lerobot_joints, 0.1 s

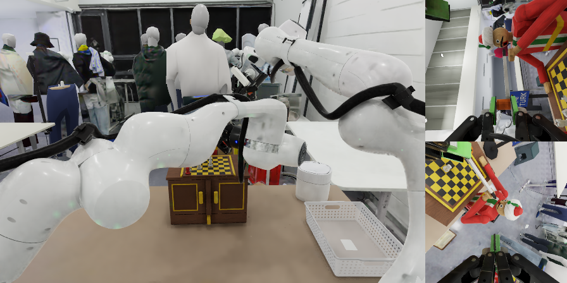R joints -2 28 28 -57 15 114 -126, 730 -98 430, 31 58 -76, 46 61 65, 1. L joints -61 42 6 -63 83 79 -15, 606 -12 348, 69 73 0, 0 0 -100, 23. Camera -309 -22 623, 94 0 -33, 0 -100 -1
{"right_j1.pos": -2.4, "right_j2.pos": 28.1, "right_j3.pos": 28.0, "right_j4.pos": -57.3, "right_j5.pos": 14.9, "right_j6.pos": 113.7, "right_j7.pos": -126.4, "right_grip.pos": 1, "left_j1.pos": -60.8, "left_j2.pos": 42.3, "left_j3.pos": 6.3, "left_j4.pos": -63.4, "left_j5.pos": 82.5, "left_j6.pos": 79.0, "left_j7.pos": -14.5, "left_grip.pos": 28}

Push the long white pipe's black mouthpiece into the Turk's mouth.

{"right_j1.pos": -2.4, "right_j2.pos": 28.1, "right_j3.pos": 28.0, "right_j4.pos": -57.3, "right_j5.pos": 14.9, "right_j6.pos": 113.7, "right_j7.pos": -126.4, "right_grip.pos": 1, "left_j1.pos": -60.5, "left_j2.pos": 42.7, "left_j3.pos": 6.4, "left_j4.pos": -62.9, "left_j5.pos": 82.3, "left_j6.pos": 79.2, "left_j7.pos": -14.0, "left_grip.pos": 0}
